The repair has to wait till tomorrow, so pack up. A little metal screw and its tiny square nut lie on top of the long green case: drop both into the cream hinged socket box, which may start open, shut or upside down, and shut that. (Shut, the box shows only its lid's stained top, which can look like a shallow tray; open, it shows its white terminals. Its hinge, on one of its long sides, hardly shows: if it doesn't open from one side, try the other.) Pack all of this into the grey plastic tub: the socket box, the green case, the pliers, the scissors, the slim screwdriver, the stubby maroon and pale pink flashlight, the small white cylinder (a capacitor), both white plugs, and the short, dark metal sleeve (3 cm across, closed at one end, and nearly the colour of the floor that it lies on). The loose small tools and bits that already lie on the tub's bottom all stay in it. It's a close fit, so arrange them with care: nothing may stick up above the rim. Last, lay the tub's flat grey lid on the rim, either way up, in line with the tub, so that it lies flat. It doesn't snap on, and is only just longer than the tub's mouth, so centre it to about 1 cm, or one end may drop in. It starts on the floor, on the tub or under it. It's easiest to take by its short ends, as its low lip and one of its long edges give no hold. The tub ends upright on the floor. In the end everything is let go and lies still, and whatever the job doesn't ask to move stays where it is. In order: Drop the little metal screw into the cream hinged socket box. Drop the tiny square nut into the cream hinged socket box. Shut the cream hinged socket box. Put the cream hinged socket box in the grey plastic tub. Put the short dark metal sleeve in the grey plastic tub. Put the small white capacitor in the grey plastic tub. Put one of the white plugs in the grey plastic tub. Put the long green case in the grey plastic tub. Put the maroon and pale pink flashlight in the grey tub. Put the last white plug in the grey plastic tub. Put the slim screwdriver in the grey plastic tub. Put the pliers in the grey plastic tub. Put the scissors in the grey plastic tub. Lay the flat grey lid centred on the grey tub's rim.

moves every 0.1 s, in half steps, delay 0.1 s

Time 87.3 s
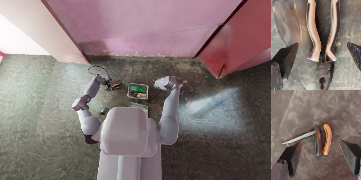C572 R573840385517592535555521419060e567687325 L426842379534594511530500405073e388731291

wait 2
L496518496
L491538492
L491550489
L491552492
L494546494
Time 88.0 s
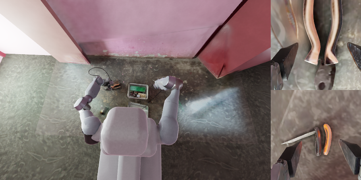C572 R573840385517592535555521419060e567687325 L426850378534593511530500405073e392733292

L493540499
L493522502499498501460
L493506502499498501460
L496498504500500503460
L497500500500500503460
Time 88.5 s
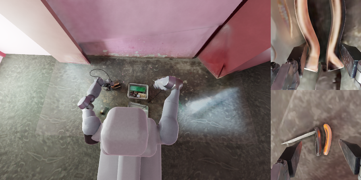C572 R573840385517592535555521419060e567687325 L426856377534594511531500405046e396735294

L497500500500500500460
L497500500500500500460
hold
hold
hold
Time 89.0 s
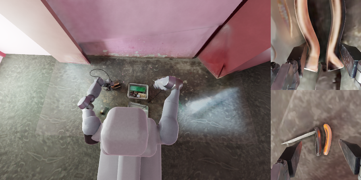C572 R573840385517592535555521419060e567687325 L426856377534594511531500405046e395734294

hold
L499470501
L500442500
L507398504
L517372505
L550372506504510496490
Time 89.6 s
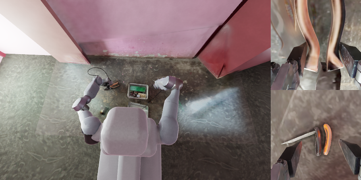C572 R573840385517592535555521419060e567687325 L423839376531594510532499405046e387731290

L581384503506514497490
L624432495507522496490
L646474491508526497490
L657500482506528497490
L657498485506528497490
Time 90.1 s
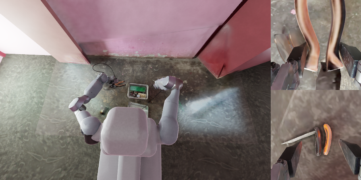C572 R573840385517592535555521419060e567687325 L451827374534594508515503401046e387729291

L650496492507526498490
L650496489506524497490
L651498488506524497490
L645500488506524500490
L636500489506524500490
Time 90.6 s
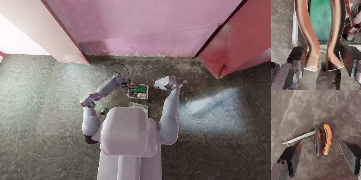C572 R573840385517592535555521419060e567687325 L488828370535594505493508401046e404734300

L626498491504522499490e587514528
L593498496503516500490e568510519
L571498493501510499490
L533498501
L511496503
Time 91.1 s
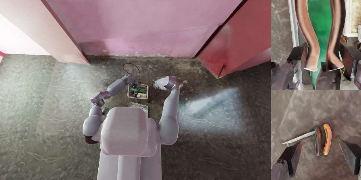C572 R573840385517592535555521419060e567687325 L509828368535594503480510403046e418736305

L503494506
L504494504
L504494504
L506494503
L504496501
L504496501
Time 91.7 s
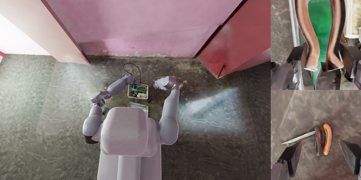C572 R573840385517592535555521419060e567687325 L509828368535594503480511403046e419736305

L504498501
hold
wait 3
L497516500
L494532500
L494544497
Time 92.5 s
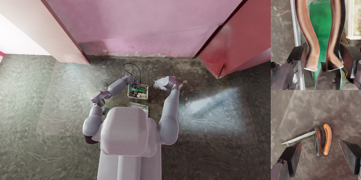C572 R573840385517592535555521419060e567687325 L509830369536593503480511403046e420737305

L496546496
L497540494
L494536494
L496524496499500501514
L496512496499500501512
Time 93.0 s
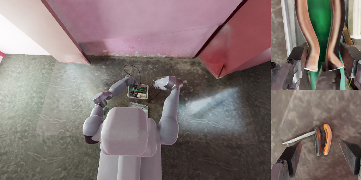C572 R573840385517592535555521419060e567687325 L509838369536593503480511403046e423738304

L499504496500500500510
L497504497
L496504496
L493506496
L494506497
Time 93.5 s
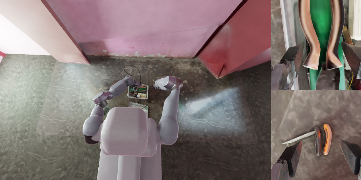C572 R573840385517592535555521419060e567687325 L509838369536593503480511403056e423738304

L497504497
L499502499
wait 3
L499472499
L497442497500502500500
L490426468507524501500
L479426438513546501500
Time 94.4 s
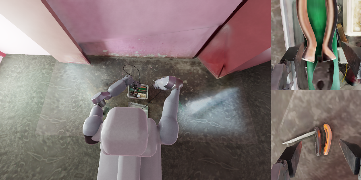C572 R573840385517592535555521419060e567687325 L506830366535594502475512404056e416737304

L467460407517562503500
L464488396518568501500
L461504385517568503500
L460506383516568504500
L461504385516568504500
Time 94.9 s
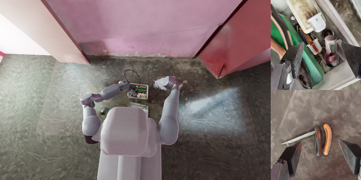C572 R573840385517592535555521419060e567687325 L495827342531595497426523437056e397731299

L460504386517568503500
L460504386517568503500
L459504385517568503500
R499518501 L460516386516568504500
R499536504500502500500 L459528387516566504500
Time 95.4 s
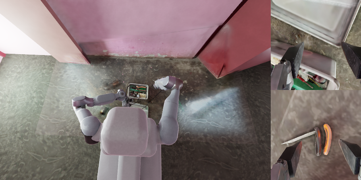C572 R573841385517592536555521419060e566689325 L483830315525597497403525497056e385726294

R499544501 L475568423507542501500
R500542503 L487604454500518500500
R500536503 L491596486e528542485
R500534500 L493574493e525536485
R500520500e506526491 L501536501
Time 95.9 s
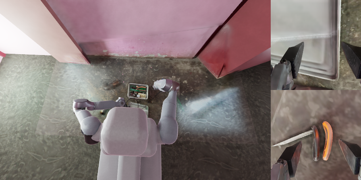C572 R572851386517592535555521419060e564697324 L480849304524597496405525518056e385728291

R501508499e508512494 L500512503
R503500503 L501500504
R504500501 L503498503
R504500501 L503498503
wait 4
R500502500
R500504500
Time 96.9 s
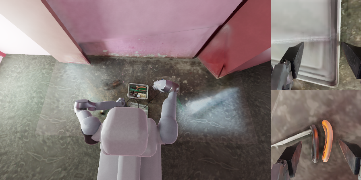C572 R573852386517592535554521419060e565700323 L479851305524597496405524517056e386730290

R500506500
R500506500
R497506500
R494506500
R494506500
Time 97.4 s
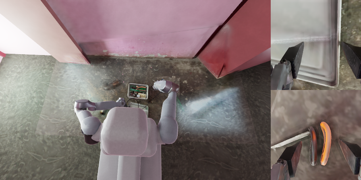C572 R573853386517592535554521419060e565701322 L479851305524597496405524517056e386730290

R494506500
R496506499
R494506500
R494502500
R494500500
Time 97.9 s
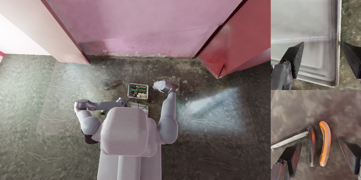C572 R573855386517592535554521419060e564702322 L479851305524597496405524517056e386730290

R494498500500500500460
R496498501500500500460
R496500501500500500460
R497500500500500500470
R496500501500500500474
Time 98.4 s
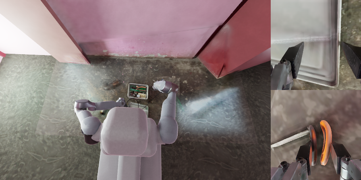C572 R573854386517592535554521419027e564702322 L479851305524597496405524517056e386730290

R499500501500500500474
R499500501500500500474
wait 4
R500472500
R500442500
R504402504
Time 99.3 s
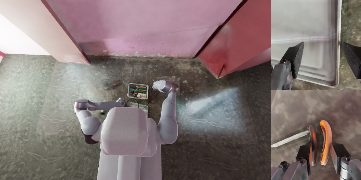C572 R572849385517592535554521418027e565695323 L479851305524597496405524517056e386730290

R504378501
R477378481500492500490
R453392460500484500490
R417446428499474501490
R400490411499468501490
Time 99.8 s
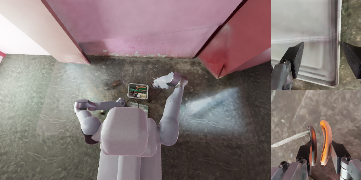C572 R564823381514591539562523425027e567672326 L479851305524597496405524517056e386730290

R387514396496464501490
R388512400497464500490e441498515
R390510404499466499490e430502515
R392512404499466499490
R411530417497470500490
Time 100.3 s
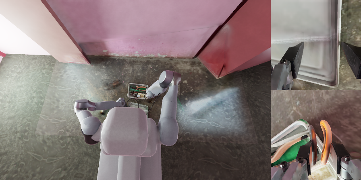C572 R535826358502591541582522447027e556671328 L479851305524597496405524517056e386730290

R427544432499476501490
R463556464499488501490
R488566486e475562498
R501556504e480552497
R503544503
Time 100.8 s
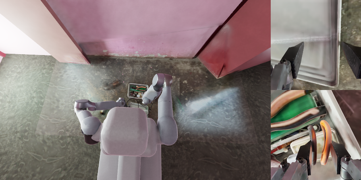C572 R525840349497592539587522456027e547681329 L479851305524597496405524517056e386730290

R504522501501500499514
R503508500501500499511
R501502501500500500509
hold
hold
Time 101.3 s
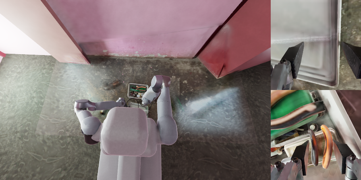C572 R525843349497592540587522456037e546685329 L479851305524597496405524517056e386730290

hold
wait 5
R500470500
R500440500
R499400501
R499374499
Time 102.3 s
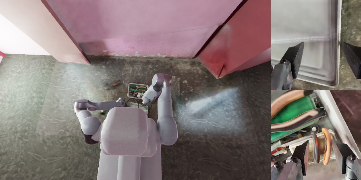C572 R526832349497592539587522456037e549676329 L479851305524597496405524517056e386730290

R500384486497518506500
R502408472493538510500
R501462456490554513523
R496502455492562517523
R496528446489564520516
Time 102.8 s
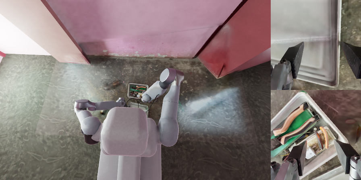C572 R528815343504594535562525426055e562663326 L479851305524597496405524517056e386730290

R499536446488564519505
R499538449488566519500
R499536452488566519500e551558479
R501536453488566519500e538548481
R502534458492564517500
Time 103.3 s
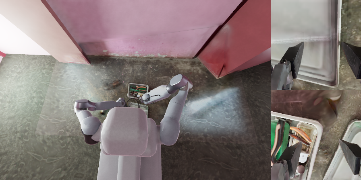C572 R530824329505598521504521402060e581679320 L479851305524597496405524517056e386730290

R506538453489566517500
R501538448488566519500e538542473
R502536455489566517500e525530477
R508534455490564516500
R509536453489566517500
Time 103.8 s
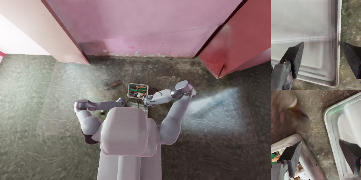C572 R532833317499599510444508418060e592691312 L479851305524597496405524517056e386730290

R505536452489566517500
R506536453488566516500
R506536450488564516500
R506536453489566517500
R506536450489566517500
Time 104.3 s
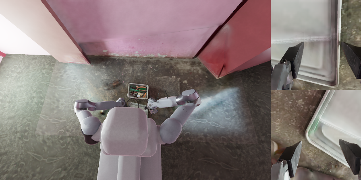C572 R533842305488599504407490466060e604701298 L479851305524597496405524517056e386730290

R508536452489564517500
R506534453488562516500
R507528465492548511500
R504522473494536509500
R498510484497518506500
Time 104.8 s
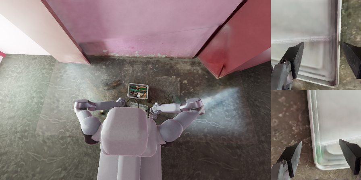C572 R535850295477597505404477515060e611707286 L479851305524597496405524517056e386730290

R500504494
R496500504
R497500503
hold
R496500501
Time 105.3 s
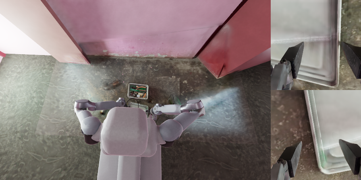C572 R534850295477597505404476517060e611708284 L479851305524597496405524517056e386730290

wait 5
R499504501 L497504500
R496510504 L494510503
R496510504 L493510504
R497510503 L492512503
R497512503 L492512500
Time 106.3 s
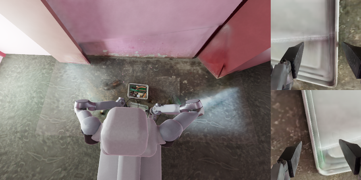C572 R534852295477597505404476516060e610710285 L479852306524597496405525517056e386730290

R497510503 L492510500
R500508503 L494508497
R500506500 L497508497
R501506499 L499508496
R500506497 L500508494
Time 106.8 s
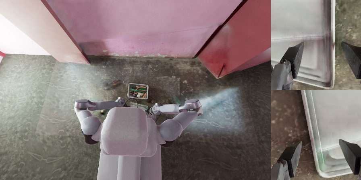C572 R533854296477597505404476516060e609711285 L478854307524597496405524517056e387730290

R501506499 L497510494
R499504499 L499510496
R500504500 L499508496
R500500500 L500500500
R500500500
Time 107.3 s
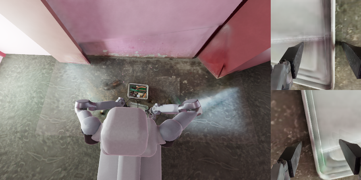C572 R533855296477597505404476516060e608712286 L478854306524597496405524517057e387731290

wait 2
R500502500
R500504500
R500506500
R499506499
R500500500
hold
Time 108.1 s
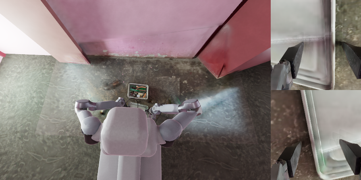C572 R533855296477597505404476517061e608712286 L478854306524597496405524517057e387731290

R500498500
R501496499
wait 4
R497500500 L506500500
R487500502 L514500497
R480500503 L518500495
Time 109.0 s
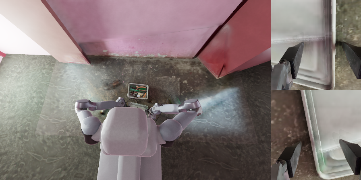C572 R533855296477597505404476517061e608712286 L479854307524597496405524517057e388731291

R476500505 L520500494
R480500503 L515500493
R483500503 L515498493
R485500504 L514498494
R482498505 L514498494
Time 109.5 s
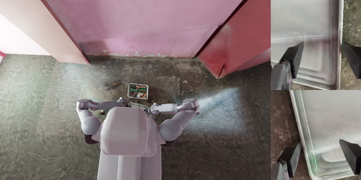C572 R530855297478597505404477517061e606713287 L481855306523597496404523517058e389732291

R482492505 L513492493
R482484505 L513486493
R480468503 L515470493
R480456506 L517454494
R482468507 L518464498
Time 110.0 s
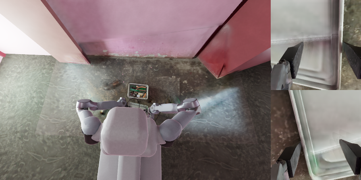C572 R529851296479598504404478517061e607712287 L480851306522598496404522517058e389732291

R482484507 L520480497
R482492505 L520490494
R482492505 L520490494
R482492505 L520490494
R482494505 L520490494
R480494506 L520490494
R480494506 L520490494
R482494505 L520490494
R480494506 L520490494
R480494506 L520490494
R482494505 L520490494
R482466505 L520462494
R480438506 L520434494
R479412507 L523404497
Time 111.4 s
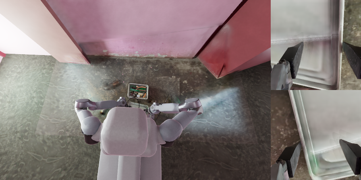C572 R529845297479598504404478517061e610707286 L480845306521598496404522516058e386729292

R477396506 L524390495
R478398529 L527392518501502493500
R477408550503498506500 L526402539501500493500
R477440575503498506500 L524436559501500493500
R479470580503496506500e495496511 L524466565500500494500
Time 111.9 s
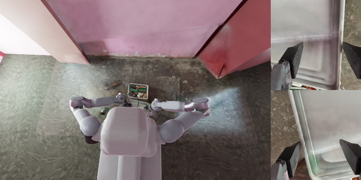C572 R529825303479598503404479517062e615697285 L480824313522598496404522516058e382722295

R481486582504496504500e489506514 L521484562
R484490579503498506500 L522488563
R483492581 L521490565
R483492581 L522490563500498494500
R483492581 L522490563500498494500
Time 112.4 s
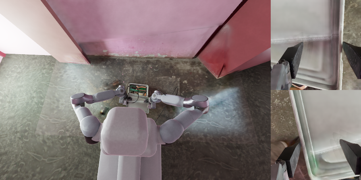C572 R530824322478598503404478515062e612697290 L480823330521598496404522515058e386720301

R483494581501498504500 L522492563
R481492579 L521490565500498494500
R481492579 L522490563
R483492581503498503500 L522492563e530480538
R483492578 L521492562500498494500e530474541
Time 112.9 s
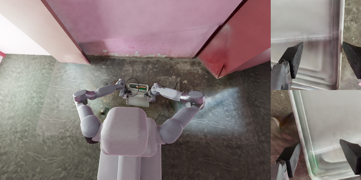C572 R531825340479598503403479514062e607697297 L481823347522597497404523513058e391718307

R480492575503498506500e475512523 L516492561
R480492567502498507500e475512520 L519494552
R481494557 L522494544
R480494547 L522492535e524476529
R478492529 L520490519e516470527
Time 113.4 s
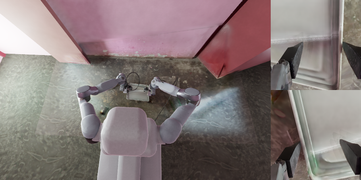C572 R531825354479598504403478513062e601699302 L481823361523597497403523512058e397714313

R475500520 L517500511500500497500
R476508516 L520508505
R478508514 L521510504
R479506513 L523508500e519484518
R478506512e482496519 L523508497e519478521
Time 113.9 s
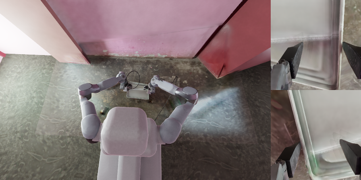C572 R531827358479598504403478513062e599700304 L481826364523597498403523511058e400711317

R475506506e483496517 L520506500
R479506502 L521506495
R479508499 L522506491
R479504499 L524502487e510490510
R477500500 L525498488e510488510
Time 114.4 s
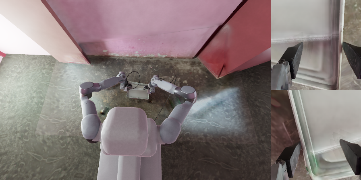C572 R530829359478598504403478513062e597700306 L481829365522597498403522511058e402709319

R476496502 L523494494
R476494502 L524494493
R476494499 L522494491
R476494499 L524494490
R476494499 L524494490
R476494499 L525492491
R476494499 L525492491
R476494499 L524494490
R476494499 L524494490
R476494499 L525492491
R480496495 L528494488
R483498492 L531496485
R483504492 L531502485
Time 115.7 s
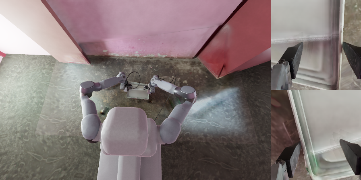C572 R531830359478598504403478513062e597700306 L481829366522598498403522512058e403708320

R480510495 L527508484e514492511
R490504496 L513504487e507484510
R500496497e503488503 L497496494
R508488497e508480500 L491486497
R518484498 L483484497
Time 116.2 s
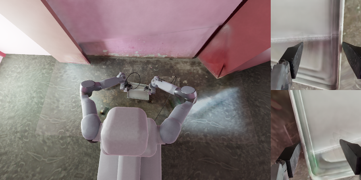C572 R531830358476597504404476512061e598698305 L481829364524597497404524512058e403705321

R524468498 L479466499e477460506
R524450495 L479448499e472448506
R516450498 L482448502
R511458500 L486458497
R503476500 L494478494
